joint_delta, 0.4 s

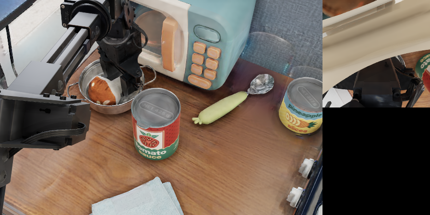R joints 21 50 -32 -1 71 38, 431 164 23, 3 -1 -100, -30 -95 0, 39. Camera 94 -116 520, 52 32 -79, 52 -85 0

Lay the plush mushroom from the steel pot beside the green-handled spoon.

R499498508500495501485
